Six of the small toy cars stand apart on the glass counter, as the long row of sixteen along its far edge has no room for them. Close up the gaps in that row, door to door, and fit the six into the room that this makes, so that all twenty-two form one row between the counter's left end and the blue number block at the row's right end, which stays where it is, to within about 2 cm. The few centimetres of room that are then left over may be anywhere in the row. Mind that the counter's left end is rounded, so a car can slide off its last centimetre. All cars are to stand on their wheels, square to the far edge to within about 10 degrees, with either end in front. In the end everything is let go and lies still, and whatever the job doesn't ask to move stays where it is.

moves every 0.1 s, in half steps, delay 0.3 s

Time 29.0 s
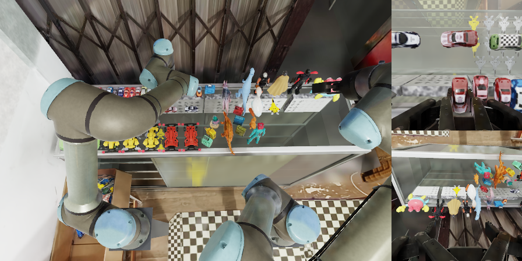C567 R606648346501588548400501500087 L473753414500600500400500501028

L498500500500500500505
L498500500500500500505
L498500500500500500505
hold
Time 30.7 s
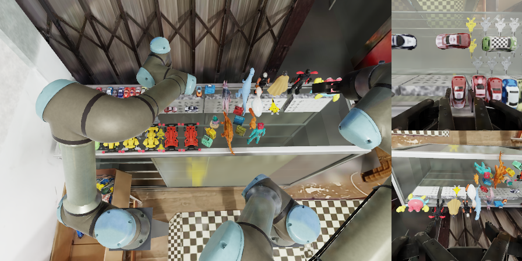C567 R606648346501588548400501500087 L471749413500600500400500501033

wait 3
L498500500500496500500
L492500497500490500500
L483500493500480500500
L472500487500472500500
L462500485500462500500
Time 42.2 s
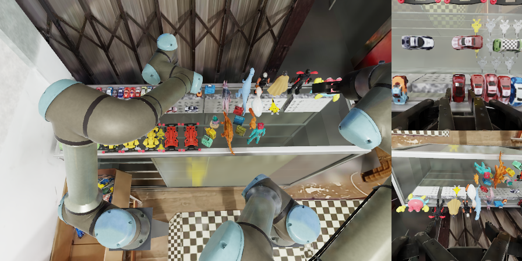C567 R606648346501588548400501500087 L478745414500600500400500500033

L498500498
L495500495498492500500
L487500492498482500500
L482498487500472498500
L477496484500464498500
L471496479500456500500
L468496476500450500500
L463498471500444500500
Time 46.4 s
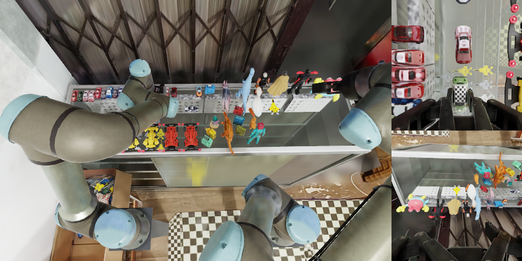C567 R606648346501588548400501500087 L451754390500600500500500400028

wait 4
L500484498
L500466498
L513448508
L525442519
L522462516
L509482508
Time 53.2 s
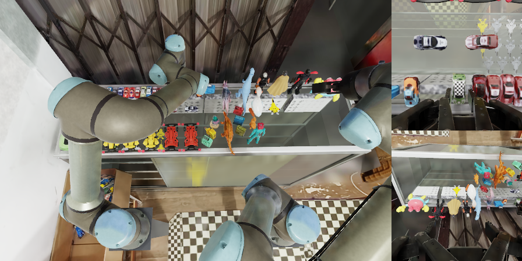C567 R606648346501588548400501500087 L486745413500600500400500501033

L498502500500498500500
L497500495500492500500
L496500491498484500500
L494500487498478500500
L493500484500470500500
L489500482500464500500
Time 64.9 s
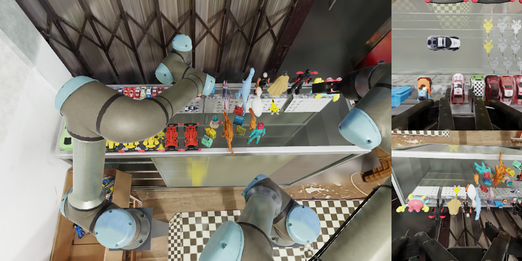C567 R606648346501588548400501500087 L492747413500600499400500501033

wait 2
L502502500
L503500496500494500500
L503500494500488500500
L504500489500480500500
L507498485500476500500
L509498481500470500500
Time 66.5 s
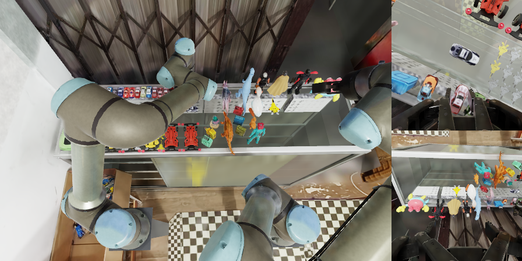C567 R606648346501588548400501500087 L496746405500600499413499452033

L510498469500446500500
L510498469500446500500
L507498471500446500500
L508500469500448500500
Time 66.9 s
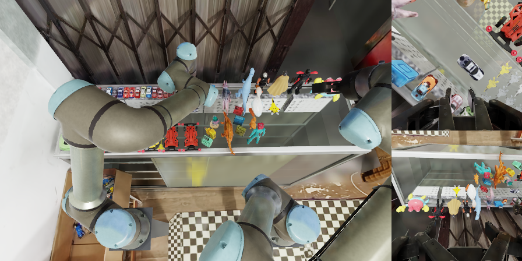C567 R606648346501588548400501500087 L497746400500600499434499425033

L507498471502452500500
L507500473502454500500
L506498477502458500500
L504500476500460500500
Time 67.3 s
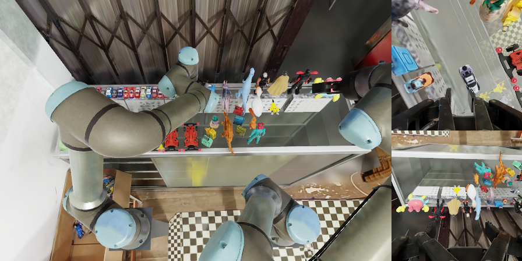C567 R606648346501588548400501500087 L498746395500600499459499409033

L504498480500466500500
L503500482500470500500
L502498486500476500500
L502500488500482500500
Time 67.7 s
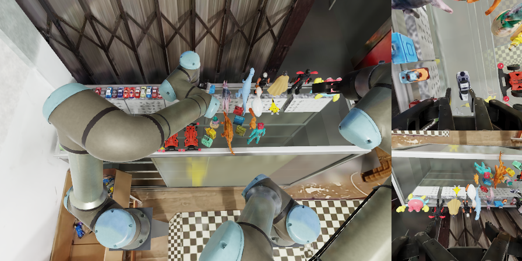C567 R606648346501588548400501500087 L499746391500600500484500401033

L501498492500490500500
L501500494
L500498498
hold
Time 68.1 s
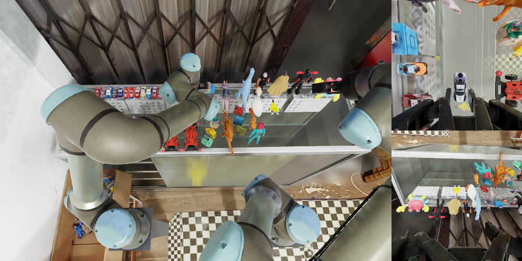C567 R606648346501588548400501500087 L500746389500600500499500400033

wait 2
L504510499500500500505
L504522499500500500505
L504534499500500500505
L500536498
L500534498
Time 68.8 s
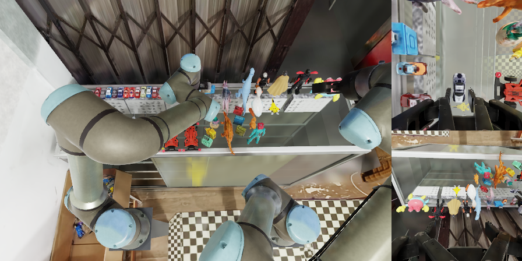C567 R606648346501588548400501500087 L500746388500600500500500400035

L498528498
L500518500
L500512500
L500506500500500500489
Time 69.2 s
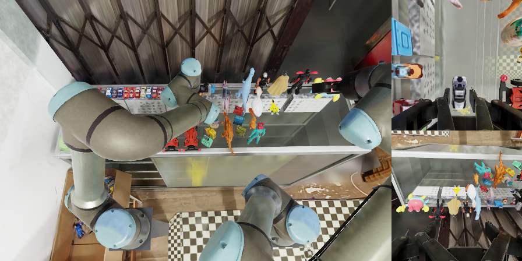C567 R606648346501588548400501500087 L500752388500600500500500400038

L500504500500500500489
L498502500500500500489
hold
hold
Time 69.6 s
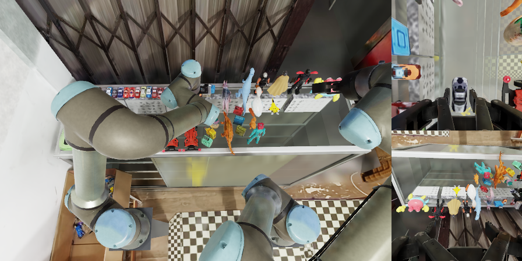C567 R606648346501588548400501500087 L500754388500600500500500400033

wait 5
L498484498
L498466498
L501448514
L503442531
L501462527
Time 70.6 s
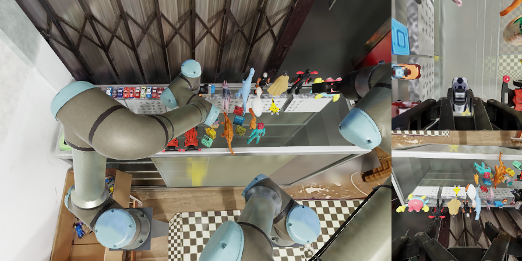C567 R606648346501588548400501500087 L500753388500600500500500400028

L500482512
hold
hold
hold
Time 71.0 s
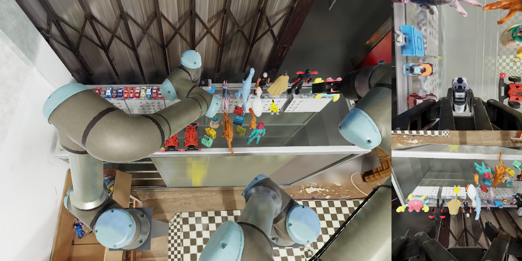C567 R606648346501588548400501500087 L500745391500600500500500400028

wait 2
L499500504500506500500
L501500506500514500500
L502500511500522500500
L501502514500530500500
L501502518500536500500
L501504518500540500500
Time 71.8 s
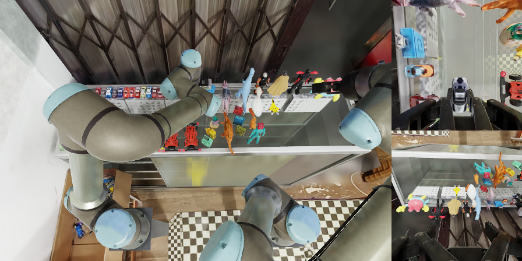C567 R606648346501588548400501500087 L501744393500600500494500400028

L502502521500544500500
L502502523500550500500
L501502527500554500500
L501504527500556502500
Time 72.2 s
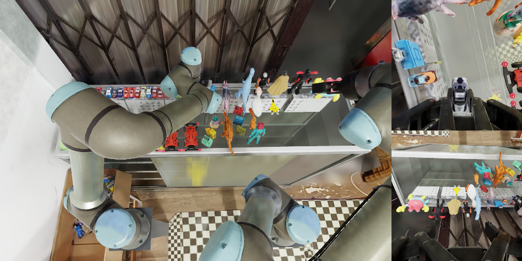C567 R606648346501588548400501500087 L501744396500600500472500404028

L501504527500556502500
L501504527500558502500
L499504528498558500500
L501504529498558500500
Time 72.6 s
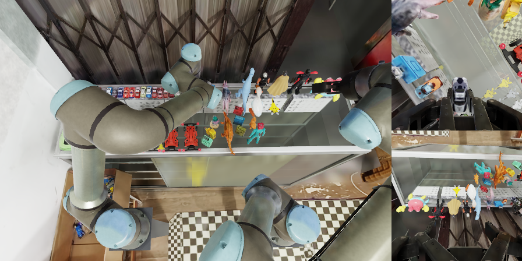C567 R606648346501588548400501500087 L501744400500600500441500419028

L501504527500556500500
L500504524500554500500
L498504524500552500500
L498504524500550500500
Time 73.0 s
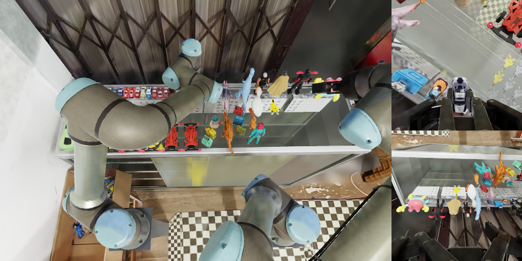C567 R606648346501588548400501500087 L501745406500600500416500446028

L500504520500544500500
L499504518500538500500
L499504516500534500500
L498504512500528500500
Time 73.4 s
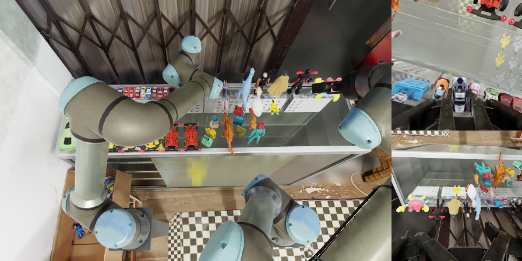C567 R606648346501588548400501500087 L501745410500600500403500477028

L500502510500520500500
L499502506500512500500
hold
hold
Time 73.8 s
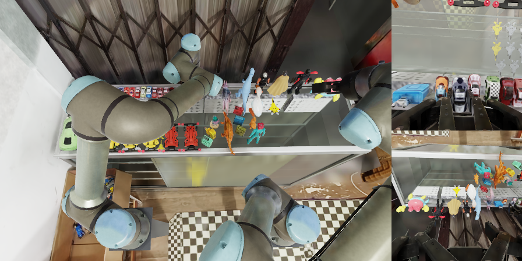C567 R606648346501588548400501500087 L501745413500600500400500497028

hold
hold
hold
hold
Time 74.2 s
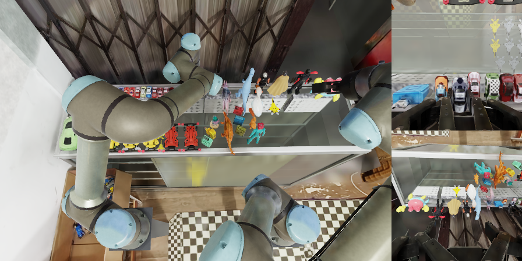C567 R606648346501588548400501500087 L501745413500600500400500501028

L500514498
L500526498
L500532498
L500530498498500502500
L500524498
L498522500
L500516500
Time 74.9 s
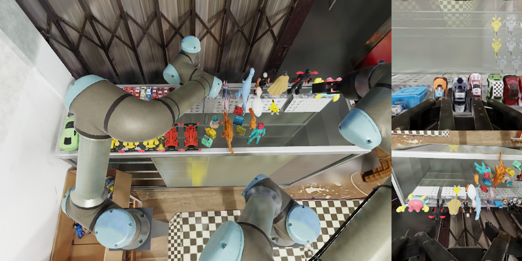C567 R606648346501588548400501500087 L501750413500600500400500501028

L498512500
L496506499
L498502500500500500505
L498502500500500500505
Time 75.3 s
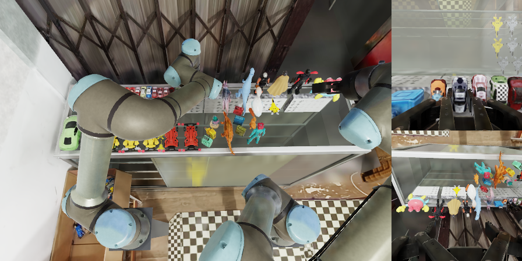C567 R606648346501588548400501500087 L501753413500600499400500501028

L500500500500500500505
hold
hold
hold
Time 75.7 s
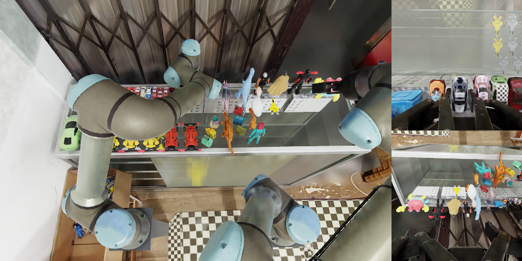C567 R606648346501588548400501500087 L501754413500600499400500501033

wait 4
L500488500
L500476500
L500456500
L502446502
L502460502
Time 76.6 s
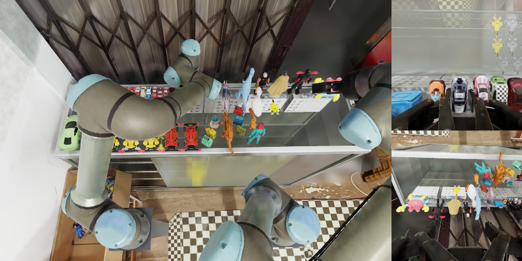C567 R606648346501588548400501500087 L500753413499600499400499501033

L502480502
L502496500
L502496500
hold
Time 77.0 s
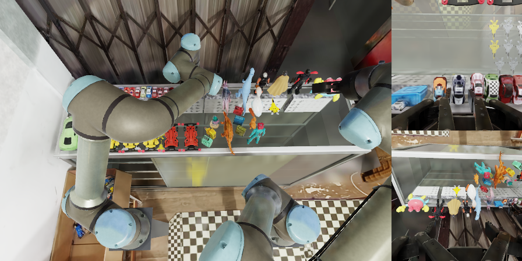C567 R606648346501588548400501500087 L501746413499600499400499501033

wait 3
L496490499
L482460499504500499500
L463418493507500497500
L440376485511500496500
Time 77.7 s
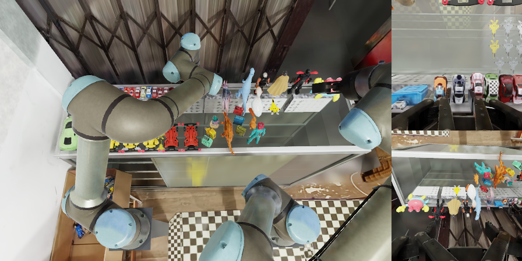C567 R606648346501588548400501500087 L501745413500600499400500501033

L421344474515502497500
L402322460519502497500
L384308443521502498500
L370304422521500498500
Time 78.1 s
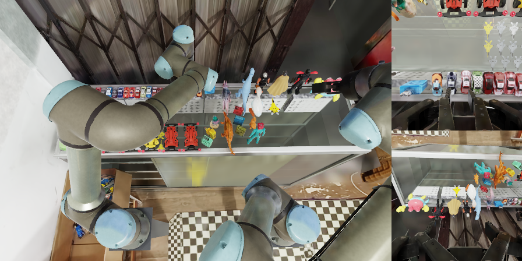C567 R606648346501588548400501500087 L492725411502600506400502501033

L361308402523500498500
L356318385523500498500
L357336371524502500500
L360358361524500500500
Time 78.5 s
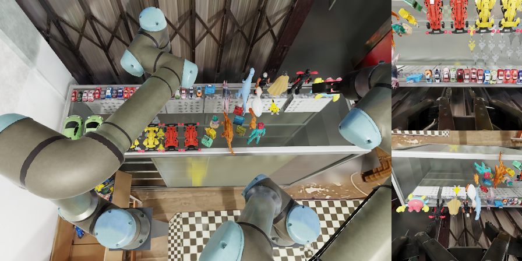C567 R606648346501588548400501500087 L473694400504598518400503502033

L369384357524500502500
L379406358522498502500
L394430367520500504500
L411450382516500503500
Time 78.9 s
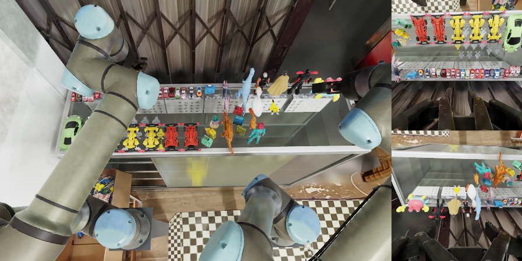C567 R606648346501588548400501500087 L447664376504594533400503503033

L431466400513500504500
L448480426509498504500
L468490454506498501500
L485498481
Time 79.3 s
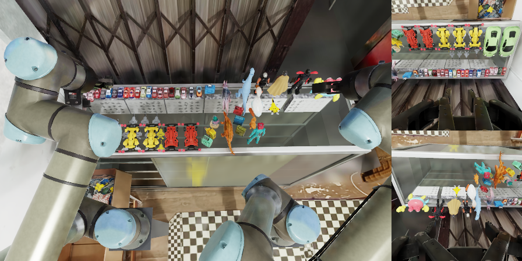C567 R606648346501588548400501500087 L429651353503590544400502503033

L497502495
hold
hold
hold
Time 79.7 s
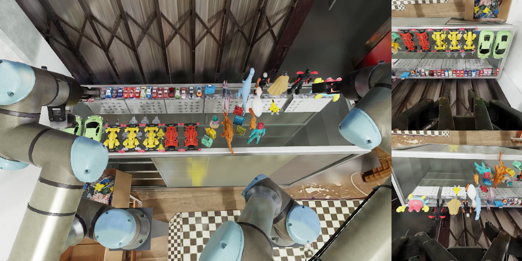C567 R606648346501588548400501500087 L423649345502588548400501502033

hold
hold
hold
hold
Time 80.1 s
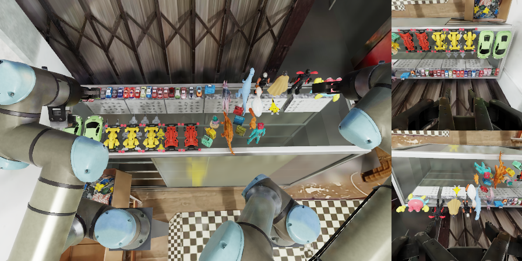C567 R606648346501588548400501500087 L423649345502588547400501502033

hold
hold
hold
hold
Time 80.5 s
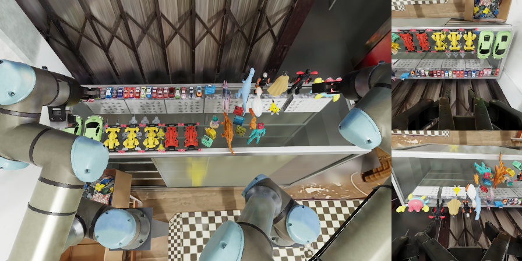C567 R606648346501588548400501500087 L423649345502588547400501502033

hold
hold
hold
hold
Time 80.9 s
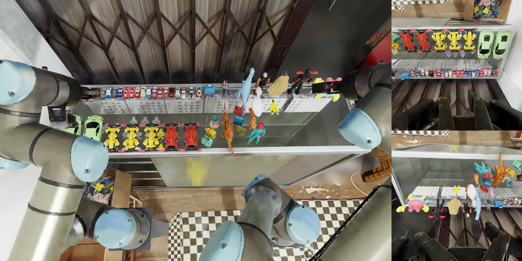C567 R606648346501588548400501500087 L423649345502588547400501502033

done
